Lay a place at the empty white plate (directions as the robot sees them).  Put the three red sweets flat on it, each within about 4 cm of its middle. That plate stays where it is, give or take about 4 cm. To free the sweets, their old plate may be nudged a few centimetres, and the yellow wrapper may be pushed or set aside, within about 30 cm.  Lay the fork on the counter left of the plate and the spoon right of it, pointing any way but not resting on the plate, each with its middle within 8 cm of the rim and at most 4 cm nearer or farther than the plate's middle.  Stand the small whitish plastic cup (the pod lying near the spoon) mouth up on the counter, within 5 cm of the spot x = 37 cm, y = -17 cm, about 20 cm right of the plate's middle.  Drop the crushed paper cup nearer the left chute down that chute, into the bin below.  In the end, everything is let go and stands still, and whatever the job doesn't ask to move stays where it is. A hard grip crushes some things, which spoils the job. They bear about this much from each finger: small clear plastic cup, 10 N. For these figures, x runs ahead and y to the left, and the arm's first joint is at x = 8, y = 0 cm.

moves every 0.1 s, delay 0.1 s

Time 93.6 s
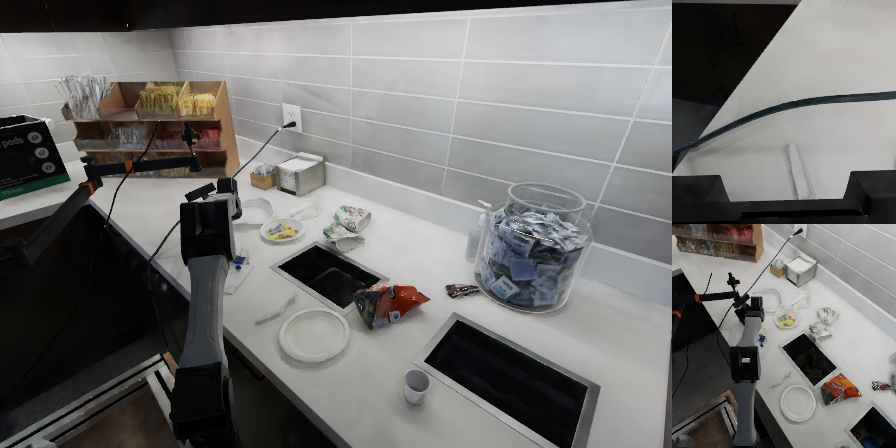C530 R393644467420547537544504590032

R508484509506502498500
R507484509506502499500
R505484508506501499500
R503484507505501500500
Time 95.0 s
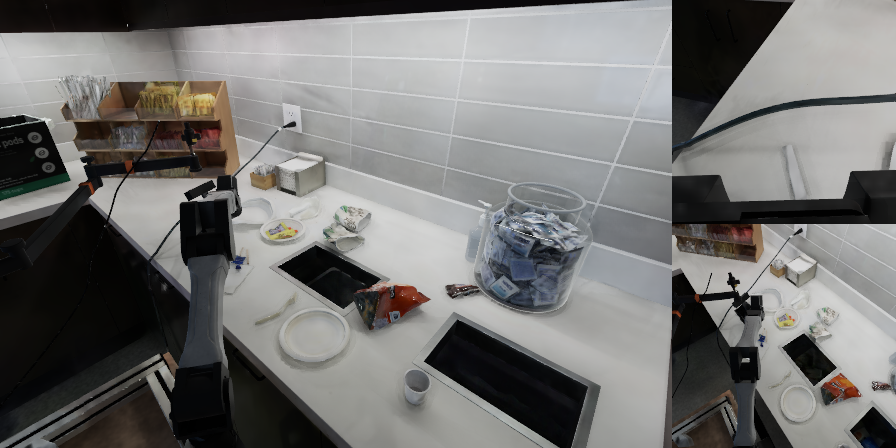C530 R394642469422548539545500589032

hold
R499507499
R500512498
R500513497497499500500
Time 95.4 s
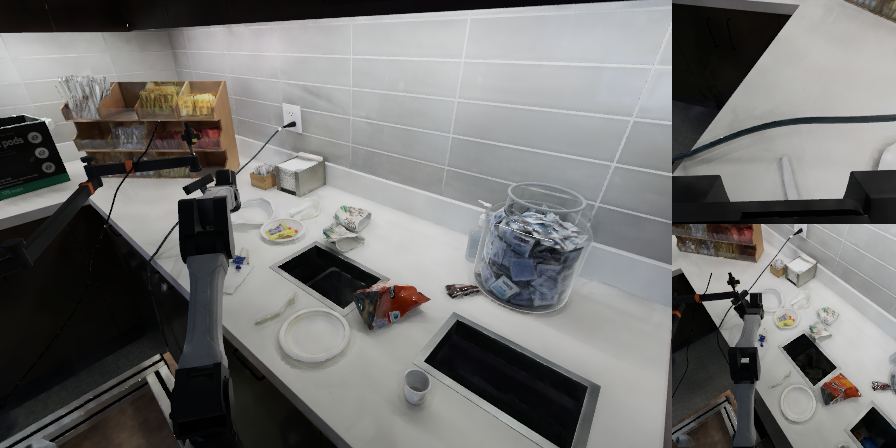C530 R394638470421546541545497589032

R500512497497499500500
R500512497497499500500
R500512500497502500500
R500512503497504501500
R501512506497506501500
R501511509497508500500
R501512510497509500500
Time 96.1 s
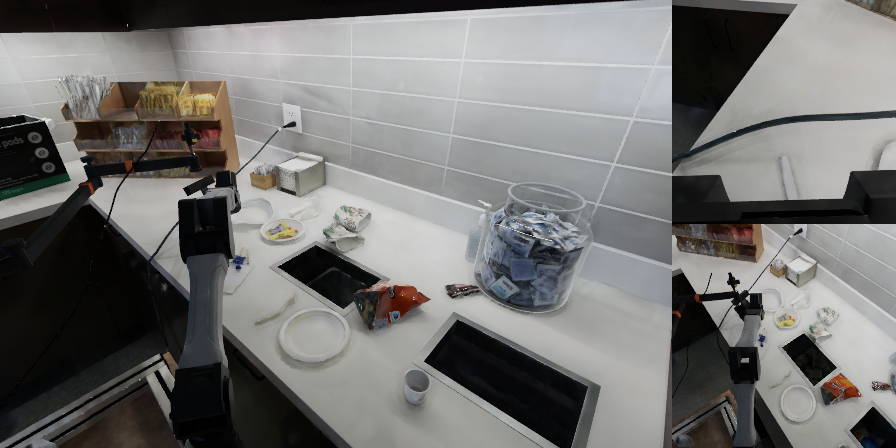C530 R394639471422545543547498588032

R500516509497508500500
R498519508497507500500
R498520506497506499500
R499525504496505499500
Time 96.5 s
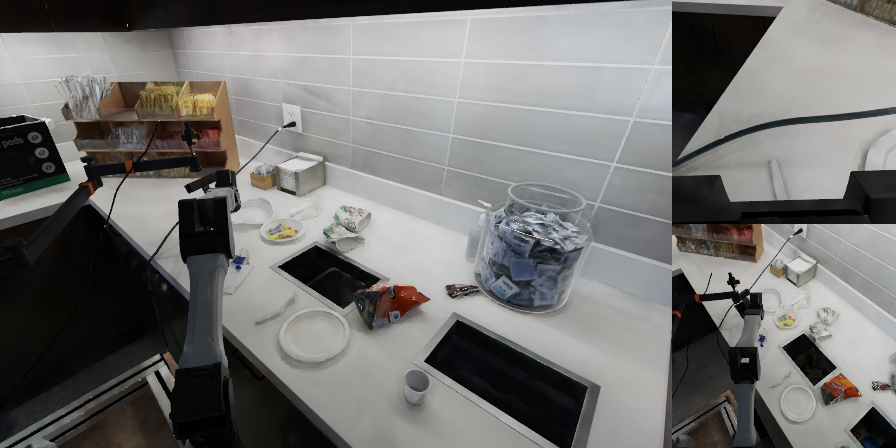C530 R394638473424545548553498585032

R499529501495504499500
R499531500494503499500
R499534498494502499500
R499536498493502498500
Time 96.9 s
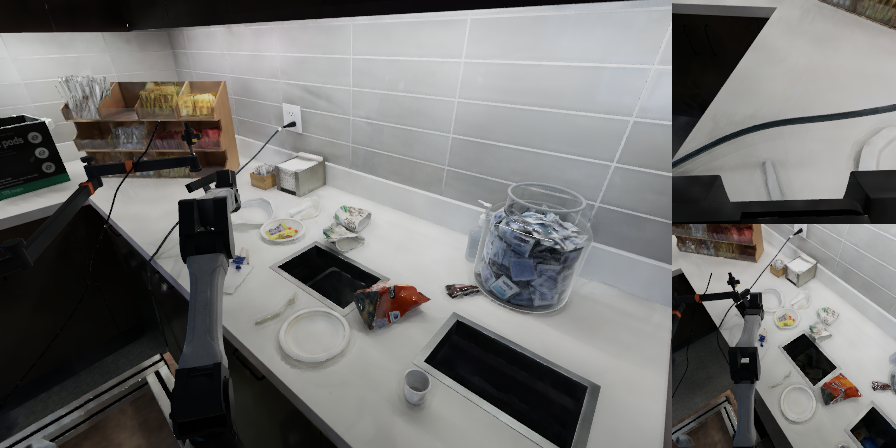C530 R395638474425545549554498584032

R499536498494502498500
R499537497493502498500
R499535497494501498500
R498534497494501499500
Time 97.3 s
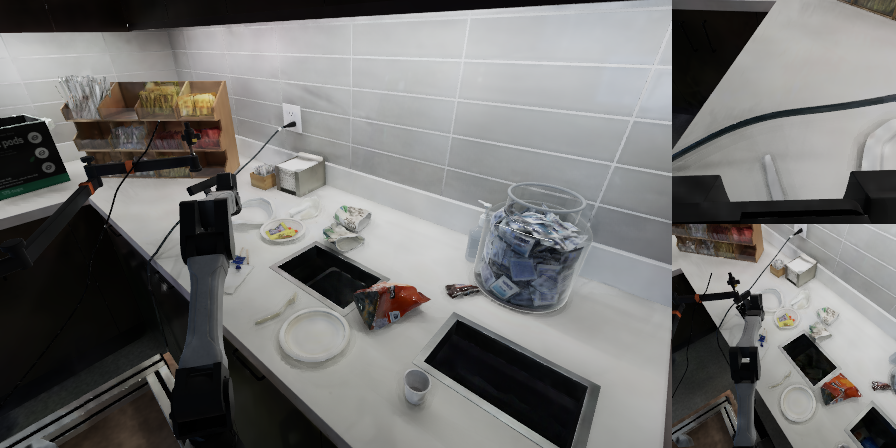C530 R395641473426546549555499584032

R498535497494501499500
R498536496493501499500
R499535497494501499500
R499535497494501499500
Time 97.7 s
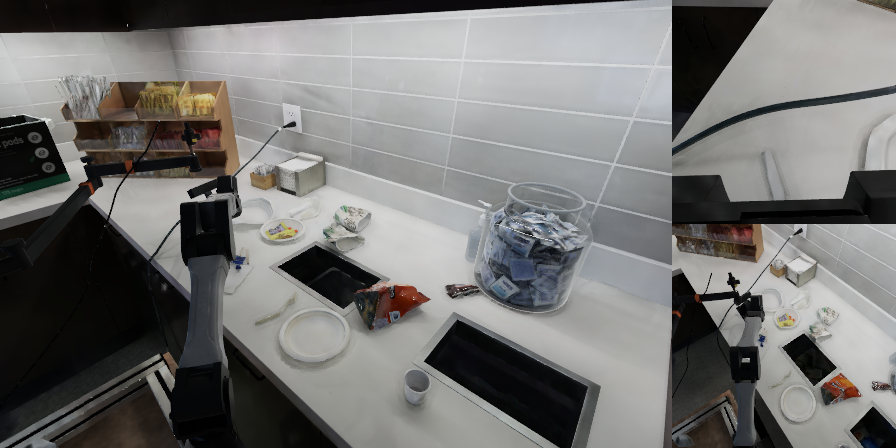C530 R395644473426547548555501584032

R498534496494501499500
R498533496494501499500
R498534496494501499500
R498535496494501499500
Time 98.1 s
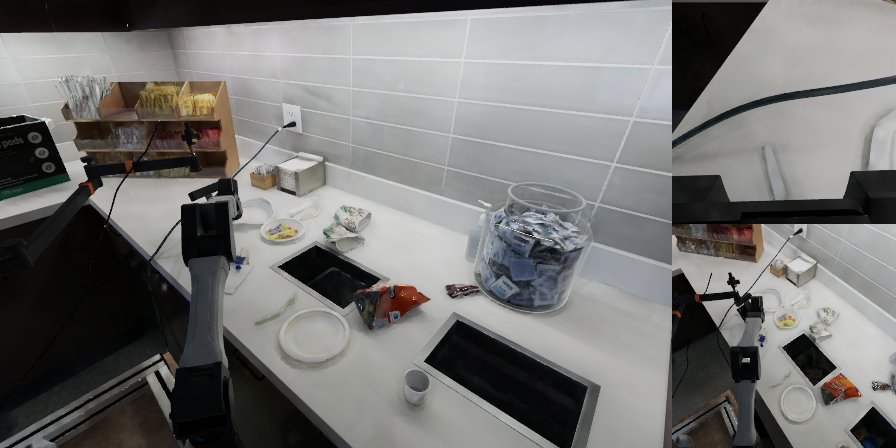C530 R395646473426548547555502584032

R498536496494501498500
R498535496493501498500
R499535496493501498500
R499535496493501498500
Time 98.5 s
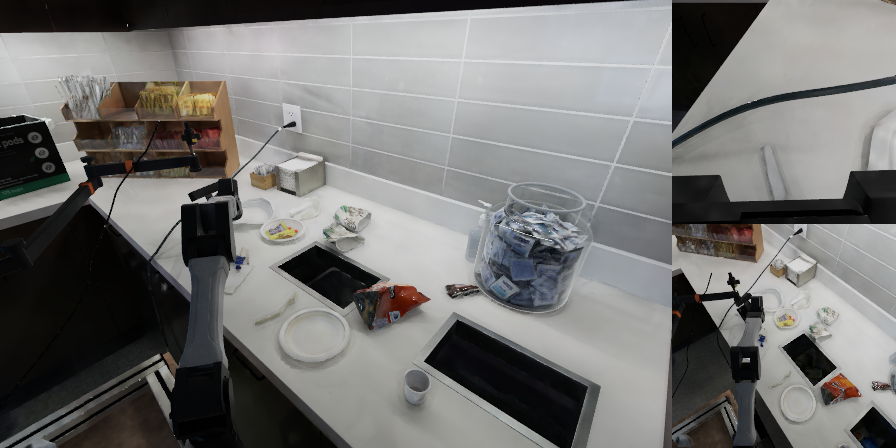C530 R395646473426548548555501584032

R500500500500500500500
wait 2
R499502499
R498502499500500500467
R499501499500500500467
